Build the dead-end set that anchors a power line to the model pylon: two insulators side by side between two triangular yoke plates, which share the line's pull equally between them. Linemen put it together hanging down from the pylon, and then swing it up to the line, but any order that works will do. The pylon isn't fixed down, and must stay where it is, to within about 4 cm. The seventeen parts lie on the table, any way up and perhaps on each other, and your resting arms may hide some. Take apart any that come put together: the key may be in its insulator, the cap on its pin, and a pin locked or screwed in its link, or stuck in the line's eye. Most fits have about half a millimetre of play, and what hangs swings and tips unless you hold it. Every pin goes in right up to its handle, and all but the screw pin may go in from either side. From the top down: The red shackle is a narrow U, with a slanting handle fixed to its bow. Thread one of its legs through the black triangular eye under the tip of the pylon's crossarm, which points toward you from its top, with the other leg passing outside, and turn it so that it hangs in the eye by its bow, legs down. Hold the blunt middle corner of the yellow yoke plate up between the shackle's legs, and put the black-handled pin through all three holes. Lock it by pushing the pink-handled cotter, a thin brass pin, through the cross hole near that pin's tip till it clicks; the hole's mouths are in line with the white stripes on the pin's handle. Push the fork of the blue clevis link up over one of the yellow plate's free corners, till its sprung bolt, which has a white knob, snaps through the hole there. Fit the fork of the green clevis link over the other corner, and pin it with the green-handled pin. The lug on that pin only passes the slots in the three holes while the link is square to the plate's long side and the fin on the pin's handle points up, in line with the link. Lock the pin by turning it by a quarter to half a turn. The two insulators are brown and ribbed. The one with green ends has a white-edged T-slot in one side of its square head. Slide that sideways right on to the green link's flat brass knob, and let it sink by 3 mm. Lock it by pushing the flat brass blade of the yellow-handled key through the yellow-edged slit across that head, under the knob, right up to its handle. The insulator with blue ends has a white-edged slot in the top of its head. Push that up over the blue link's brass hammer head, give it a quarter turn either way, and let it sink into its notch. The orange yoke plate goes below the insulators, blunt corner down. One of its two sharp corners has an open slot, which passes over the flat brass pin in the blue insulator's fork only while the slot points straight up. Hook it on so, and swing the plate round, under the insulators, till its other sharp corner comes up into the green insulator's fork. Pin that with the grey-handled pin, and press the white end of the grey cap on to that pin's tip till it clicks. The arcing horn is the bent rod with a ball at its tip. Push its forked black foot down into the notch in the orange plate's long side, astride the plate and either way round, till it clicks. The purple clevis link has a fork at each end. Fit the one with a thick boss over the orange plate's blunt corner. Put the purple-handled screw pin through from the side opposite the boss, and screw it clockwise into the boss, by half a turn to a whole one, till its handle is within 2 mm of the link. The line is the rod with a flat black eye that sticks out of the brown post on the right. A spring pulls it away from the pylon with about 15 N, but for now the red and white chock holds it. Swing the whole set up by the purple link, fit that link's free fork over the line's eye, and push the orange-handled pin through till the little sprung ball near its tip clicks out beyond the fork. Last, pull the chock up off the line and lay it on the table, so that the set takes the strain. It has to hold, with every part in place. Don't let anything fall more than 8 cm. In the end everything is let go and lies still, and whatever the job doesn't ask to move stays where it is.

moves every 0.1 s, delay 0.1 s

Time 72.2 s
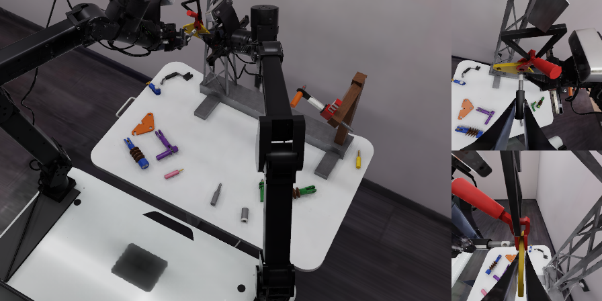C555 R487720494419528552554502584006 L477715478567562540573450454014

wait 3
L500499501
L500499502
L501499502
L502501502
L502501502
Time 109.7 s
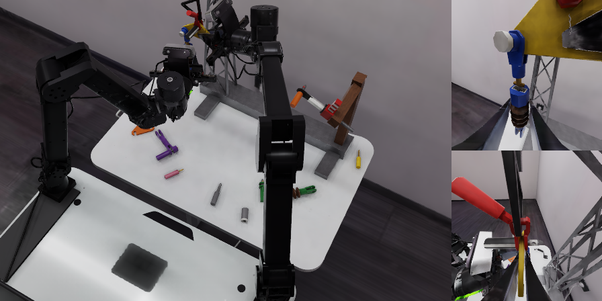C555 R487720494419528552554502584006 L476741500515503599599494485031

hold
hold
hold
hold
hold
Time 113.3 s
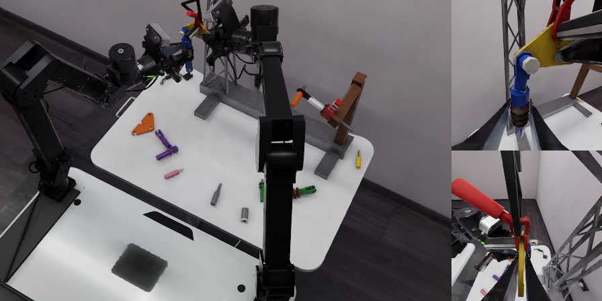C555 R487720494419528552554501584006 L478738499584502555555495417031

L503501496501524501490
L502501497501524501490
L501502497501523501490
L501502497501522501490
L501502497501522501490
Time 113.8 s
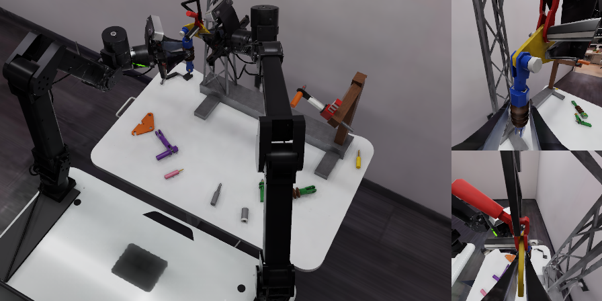C555 R487720494419528552554501584006 L478737498598502521521496402031

L500502498501523501490
L499503498501523501490
L499503498501522501490
L499504499501513501490
L499505499500505501490
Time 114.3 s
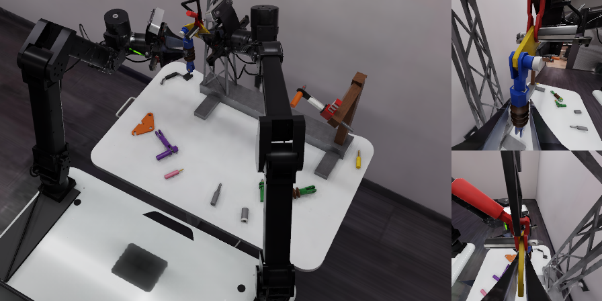C555 R487720494419528552554501584006 L478737497599502486486497401031

L500506501
L500507502
L500507502
L500505502
L500504502
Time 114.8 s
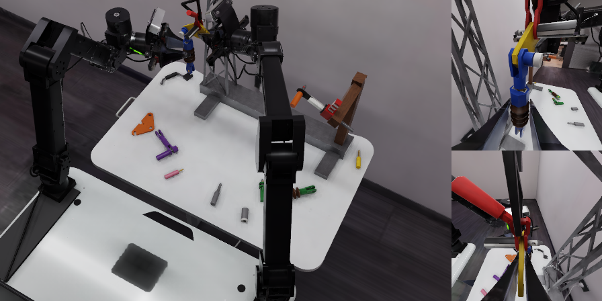C555 R487720494419528552554501584006 L478738497599503483483497401031

L500504502
L500504502
L500504502
L500503501
L500503501
L499503501
L500503501
L500502501
L500502500
L500502500
L500502500
L500502500
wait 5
R500500500500499500515
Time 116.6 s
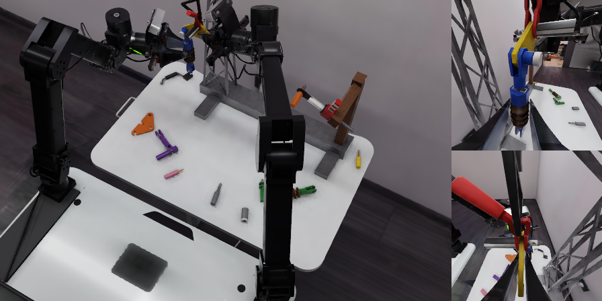C555 R487720494419528552554501584006 L478738497599502484484499401031

R500500500500499500515
R500500500500499500512
R501501502 L500492500504501498490
R501501502 L500493500504501498490
L499494500504501498490
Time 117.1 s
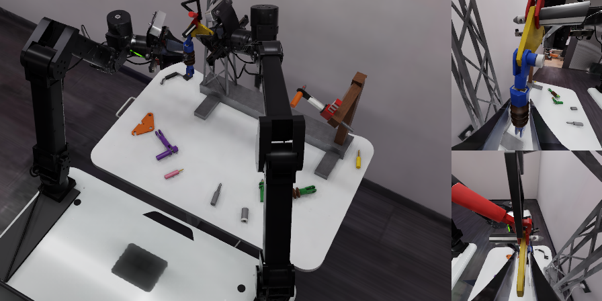C555 R486720493418528551553502585019 L478741497599504484485495401031

L500495500
R509507495 L500497500
R517514490
R521515488 L504502496500501500490
R519507489503500500500 L506504494499500501490
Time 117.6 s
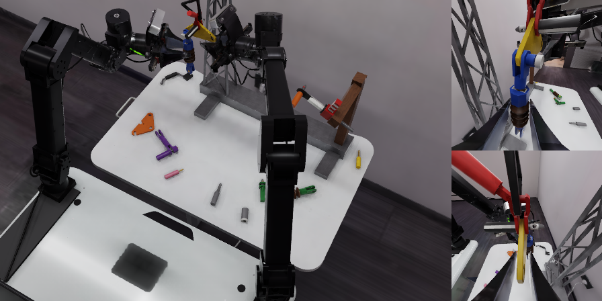C555 R490726491419529550554504584019 L478739497599503485485498401031

R513503490504500500500 L507505494
R506499493503499500500 L505505496
R502496497 L505504496
R500495498 L507505495499498500490
R500495499 L507505494
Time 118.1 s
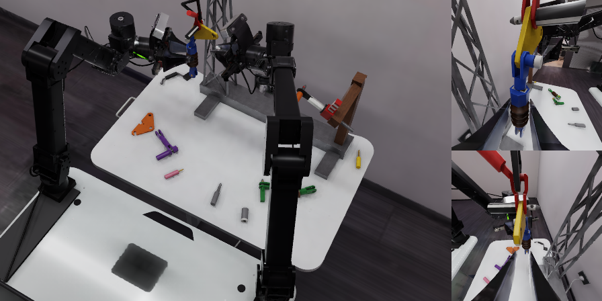C555 R495728489419528551554503584019 L481741495599503484484497401031

R500495499 L505503497
R500496499 L504503498
R500496499 L505504497
R500497499 L506506495498499501490
L506506495
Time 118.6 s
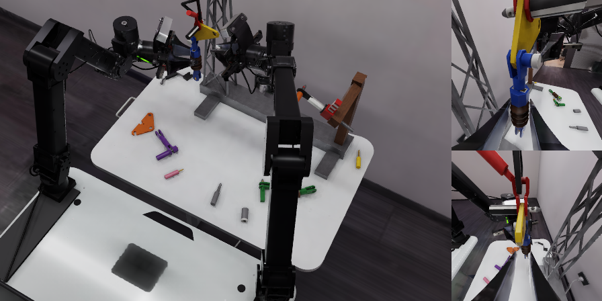C555 R495728488419528551553502585019 L483742493599503485485497401031

L504505497
L502503499
L500503500
L500503500
L500503500
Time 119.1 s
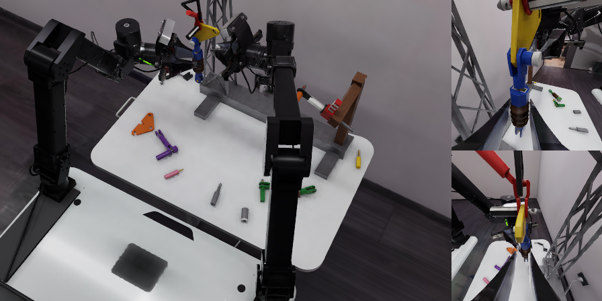C555 R495727488419528551553501585019 L484743492599503486486496401031

L501503500
L500502500
L500502500
L500502500
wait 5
L500501500499500500515
L500501500499500500515
L500501500500500500513
L500497500
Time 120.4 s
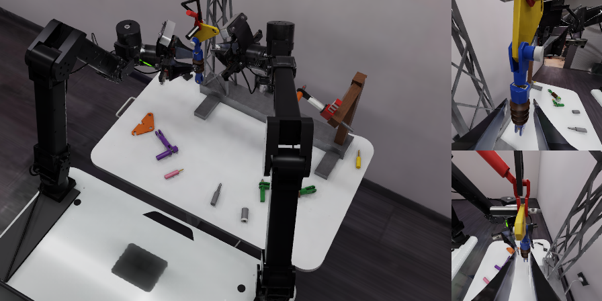C555 R495727488419528551553502585019 L485744492599504486486494401043

L500496500
L500497500
L500497500
R504500500495506499508 L500497500
R508501500489512499508 L500498500
R512502499485517498505
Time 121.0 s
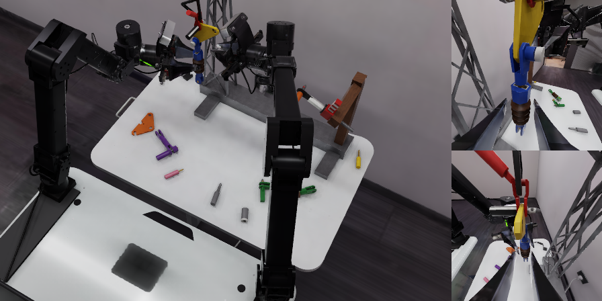C555 R496727488420529553556503583024 L485744492599504486487494401044

R513504498484518498500
R515507496483519498500
R516507495484519499500
R517507492484519499500
R518507491485519498500
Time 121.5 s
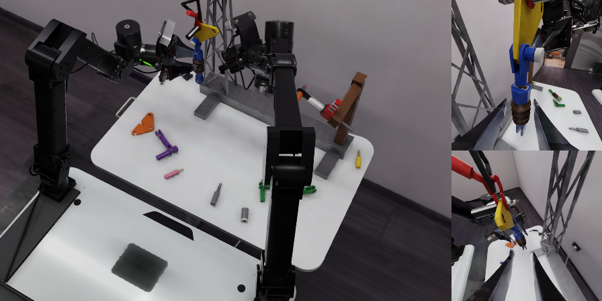C555 R502727485437544564576517563027 L485744492599504486486495401044

R519507489485520498500
R520507488485520498500
R522507486486520498500
R523506484487520497500
R523505482488521496500
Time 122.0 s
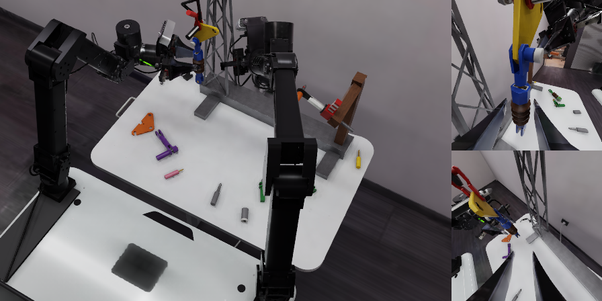C555 R511728478459560569591524534027 L485744492599504486486495401044

R524506480488521496500
R525506478488522496500
R527505476489522496500
R527503474490522496500
R527503473490522495500
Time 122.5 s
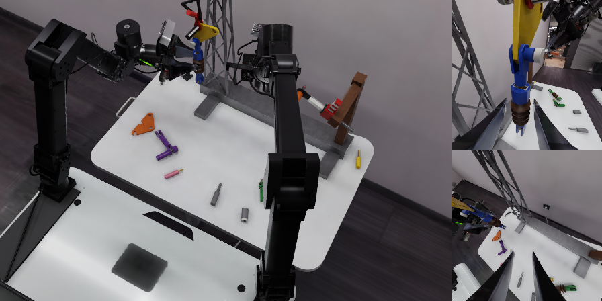C555 R521727467484572567598521501027 L485744492599504486486495401044

R528502471491522494500
R529501469491523493500
R528499469493522493500
R525498472494519494500
R521499477495515495500
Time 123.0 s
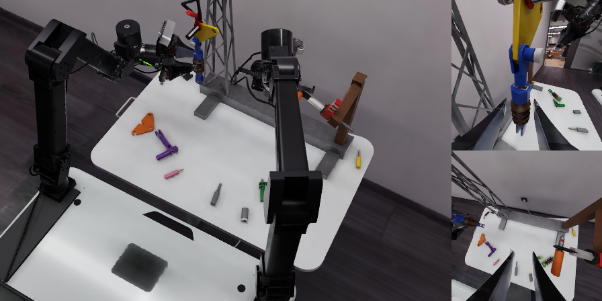C555 R532725454511579560594511469027 L485744492599504486486495401044

R518500481496513495500
R515499484497511495500
R513499487497509495500
R511501489497507496500
R510501491498506496500
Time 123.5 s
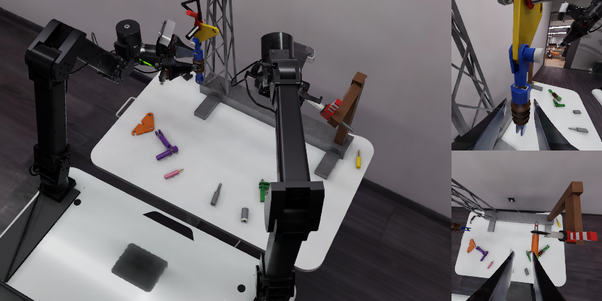C555 R537723446524580555589504455027 L485744492599504486486495401044

R509499492499506497500
R509500492498506497500
R508501492498505497500
R508500493498505496500
R507500495498504497500
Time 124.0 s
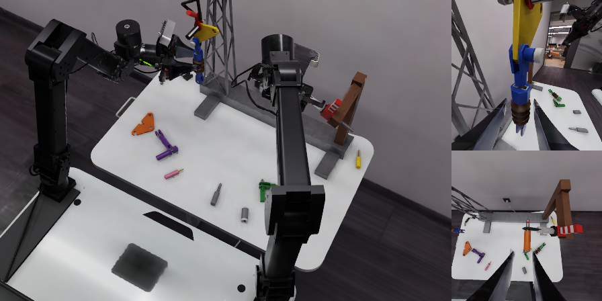C555 R539722443528580553586502450027 L485744492599504486486495401044

R505502497498503498500
R504501499499502498500
R504501499
R504501499
R504501499
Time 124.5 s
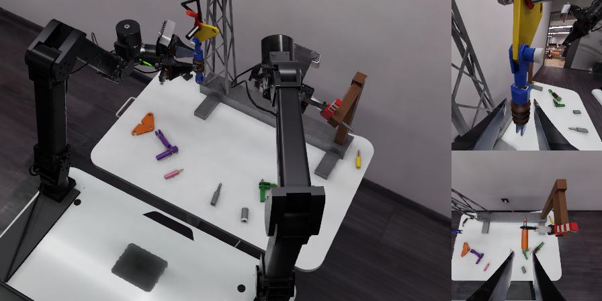C555 R540722442530580552586501449027 L485744492599504486486495401044

R503501500
R501502500
hold
hold
hold
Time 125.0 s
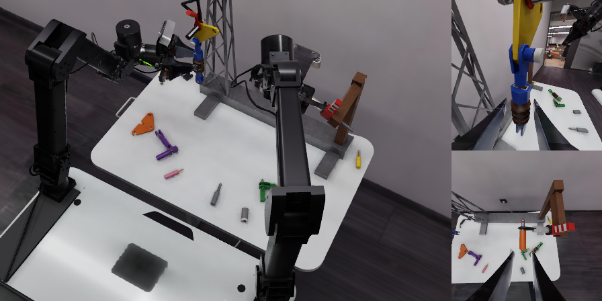C555 R541722442532580551585500447027 L485744492599504486486495401044

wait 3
R501507504
R502512508
R502510509
R503508509
R504507508
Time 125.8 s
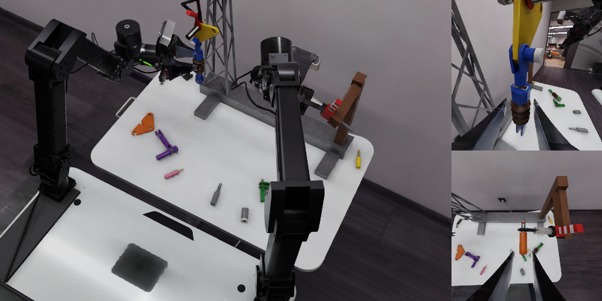C555 R541726443532580550585499447027 L485744492599504486486495401044

R503508507
R501505505
R500504505
R501505506
R501506506
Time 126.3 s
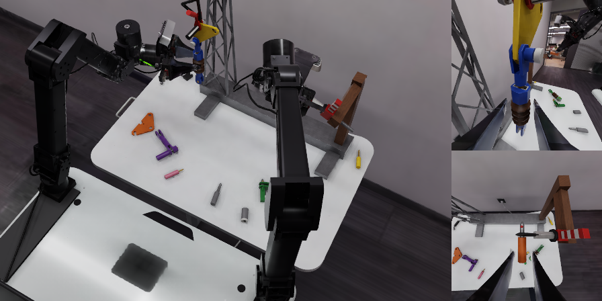C555 R542729445533580550584499446027 L485744492599504486486495401044

R501506506
R501505505
R500503504
R499501503
R498500502
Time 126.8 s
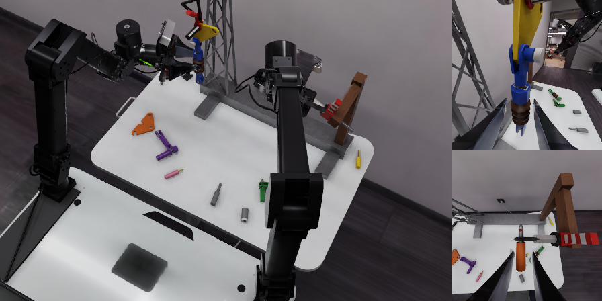C555 R544731447533580550584499446027 L485744492599504486486495401044

R498500502
R499500501500500500473
R500500501500500500473
R500499500500500500485
R500499500500500500486
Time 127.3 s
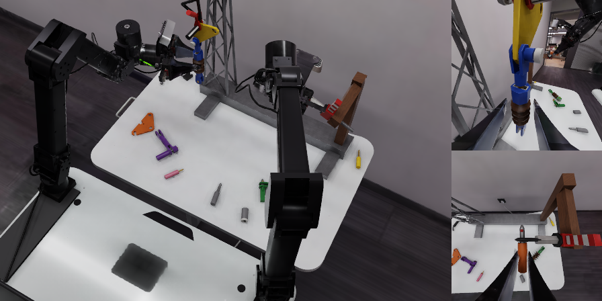C555 R543731447532580550585499447014 L485744492599504486486495401044

R500499500500500500487
R500499500500500500487
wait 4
R498499497494502504490
R497498495487503508490
R495499491490503507490
R493501487496502504490
R492501486
R492501486
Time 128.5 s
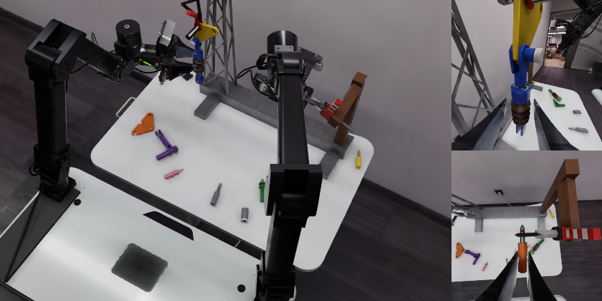C555 R542730445528587541583499445014 L485744492599504486486495401044

R495501491
R496501491
R497501491
R497500491
R497500492
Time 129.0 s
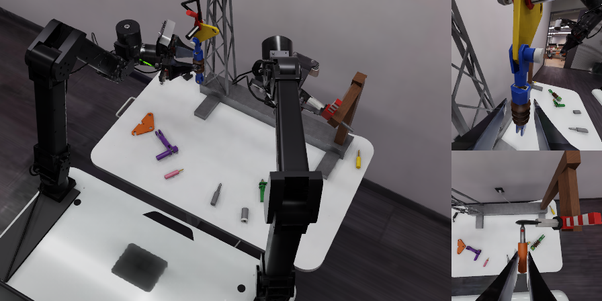C555 R539730441527587541583500445014 L485744492599504486486495401044

R497501491
R497501490
R499500493
R501500496
R502500497
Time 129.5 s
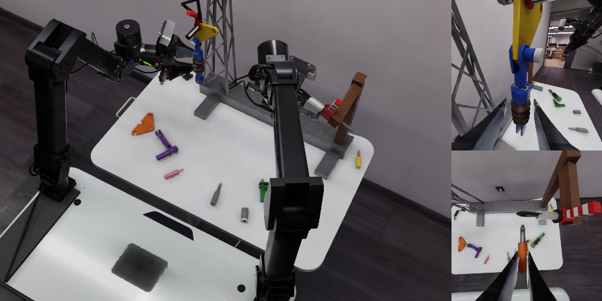C555 R537731439526587541584500445014 L485744492599504486486495401044

R502500497
R502500498
hold
hold
hold
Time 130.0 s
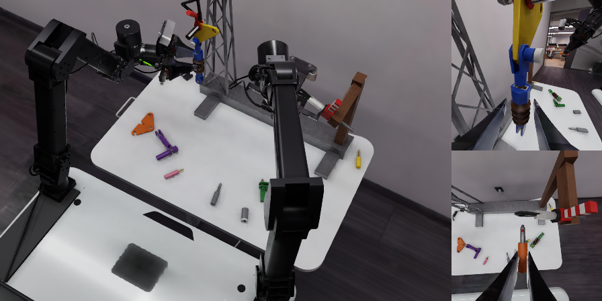C555 R538730438527587540583500444014 L485744492599504486486495401044

hold
R496511499497501499490
R492522498495501498490
R488532500493502497490
R487536502494503498490
R488533503496503498490
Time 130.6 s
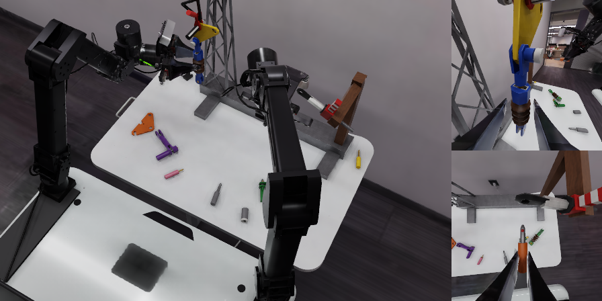C555 R533741437531589532582492443014 L485744492599503486486495401044

R489532504497504499490
R488533505497504500490
R487537505497504500490
R486537505498504501490
R486537505498505501490
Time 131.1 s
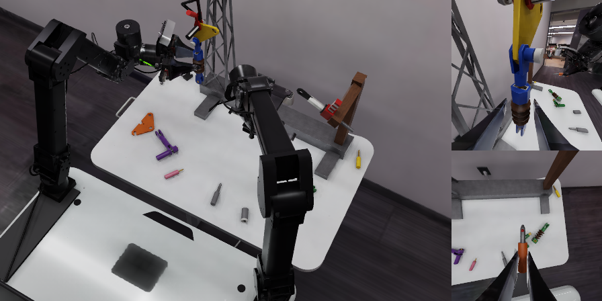C555 R528755437533591526580488441014 L485744492599503486486495401044

R487537505499505502490
R487538505499505502490
R487537505500505503490
R485537505500505503490
R484538505501506504490
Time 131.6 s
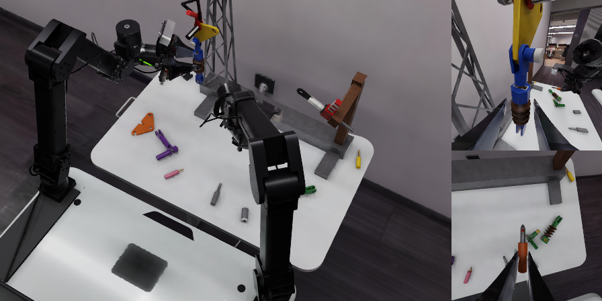C555 R522772439533592521575488435014 L485744492599503486486495401044

R484538506502506505490
R484538506502507505490
R484537509503507506490
R484535509504507506490
R486531509504507505490
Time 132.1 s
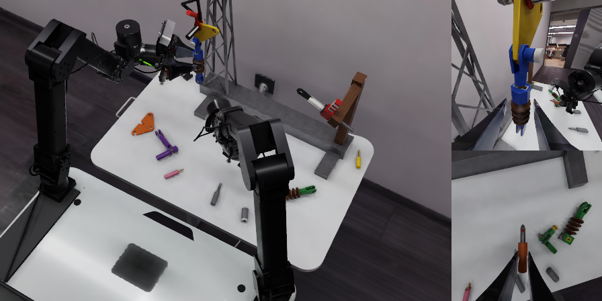C555 R515789441530593521569494428014 L485744492599503486486495401044

R488524508504506504490
R494520505502504503490
R498517503
R500512501
R500511501
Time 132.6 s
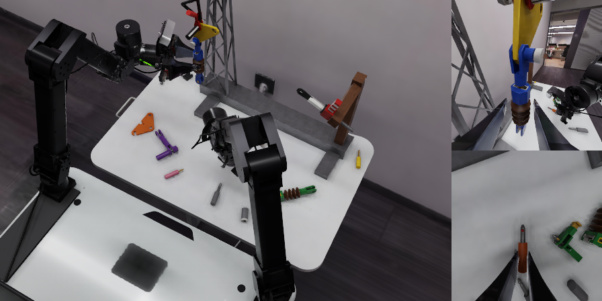C555 R512799444529593523564499423014 L485744492599503486486495401044

R500511501
R501512500
R501510500
R500509500
R500509500
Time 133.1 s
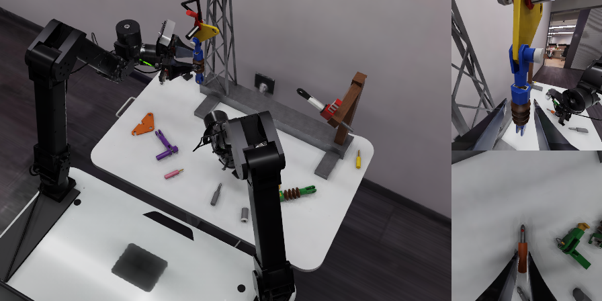C555 R513802444529593523564500423014 L485744492599503486486495401044

R500509499
R500509499
R500506499
R500504499
R500503499
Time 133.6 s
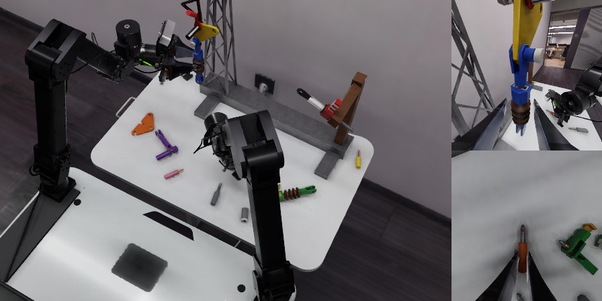C555 R513805444528593523564500423014 L485744492599503486486495401044

R500503498
R499503498
R499503499
R500502499
hold
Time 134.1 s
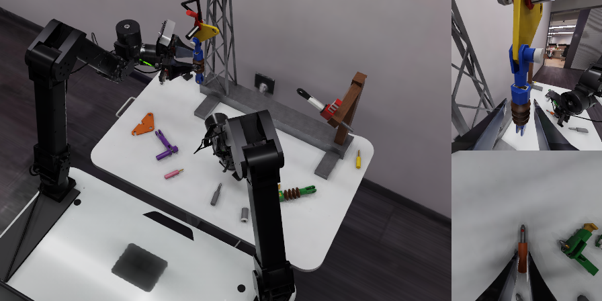C555 R513805444528593523564500423014 L485744492599503486486495401044

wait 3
R500501500500500501515
R499501500500499501515
R499500499500499500513
hold
R501498501
R501498501
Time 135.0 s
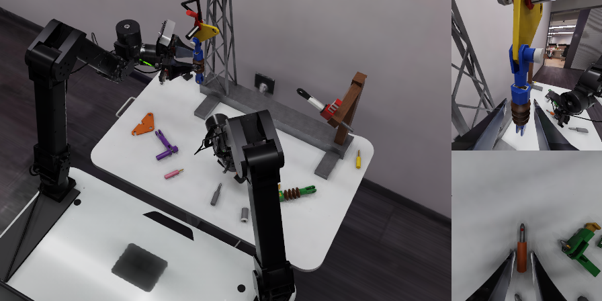C555 R513806444527594522565500424027 L485744492599503486486495401044

R501498501
R499485499
R497472497
R496462496
R496462496
R501474496497493499500
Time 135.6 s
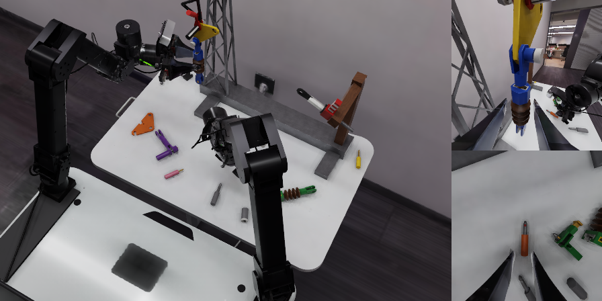C555 R511794443527593524565500424027 L485744492599503486486495401044

R504485497495485498500
R505492499494480499500
R504492500495478500500
R503493499495477500500
R502494499496477499500
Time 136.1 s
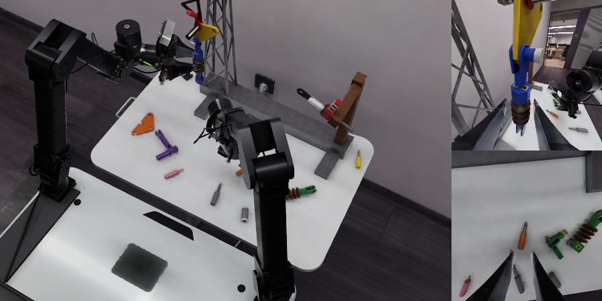C555 R514789443523594524581495442027 L485744492599503486486495401044

R502495500496477500500
R501495501496476500500
R501496501497476501500
R501496500497476500500
R500496500498476501500
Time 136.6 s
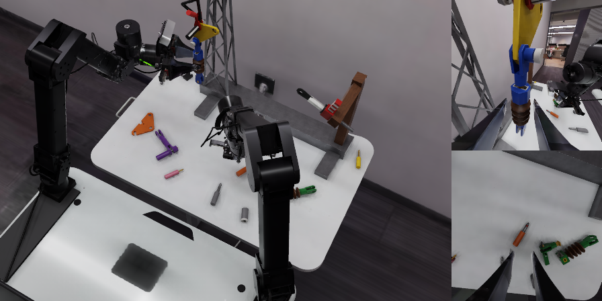C555 R517787443516596524596491474027 L485744492599503486486495401044

R500497500498476501500
R500498500498477501500
R500498500499477501500
R500498499499476501500
R500498500499476501500
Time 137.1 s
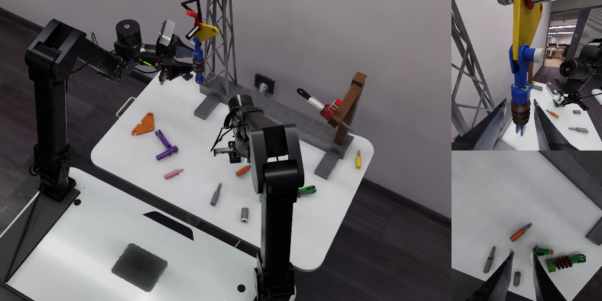C555 R519787444507597525599490509027 L485744492599503486486495401044

R500499500500476501500
R500500499500476501500
R501500499500476501500
R501500499501476502500
R501500498501476502500
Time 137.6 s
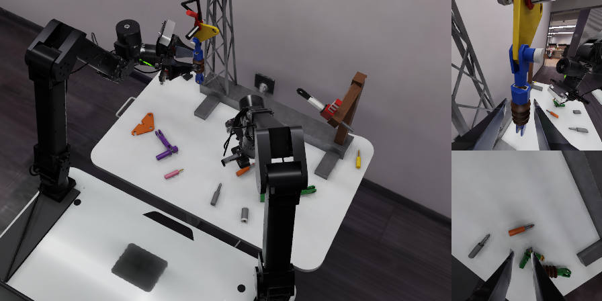C555 R521787444499597524590490543027 L485744492599503486486495401044

R501501498501476502500
R502502498502476501500
R502502498502476502500
R504502498502476502500
R504503497502476502500
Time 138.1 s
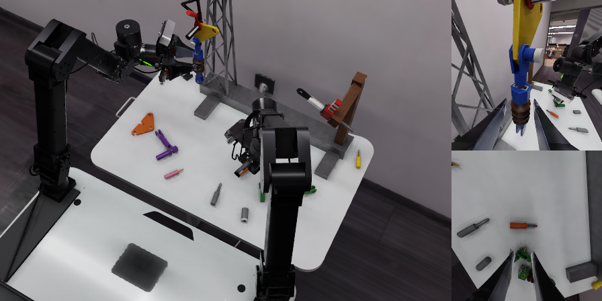C555 R523788443491597523570490571027 L485744492599503486486495401044

R506505495502475501500
R506506495502475501500
R507507494502476502500
R508508493502476502500
R509508492502477502500
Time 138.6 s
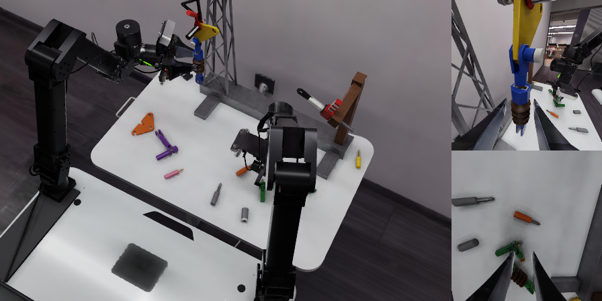C555 R528791442483596521540487591027 L485744492599503486486495401044

R508507492502479501500
R505506493501483502500
R503505494501487502500
R502505494500490503500
R502504494500491503500
